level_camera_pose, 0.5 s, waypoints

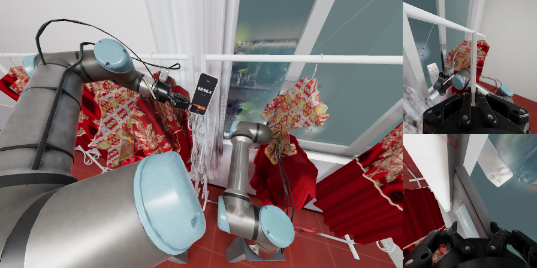R 563 723 846, 98 15 15, -6 -46 89, 88. L -41 258 474, 87 49 0, 9 -16 -98, 10. Camera 1851, -2 66 75, 100 3 0
R641681462598515515494454589088 L490565368587549500509484402010

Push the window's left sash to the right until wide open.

R648681460598516514494454589088 L490565368587549500509484402000
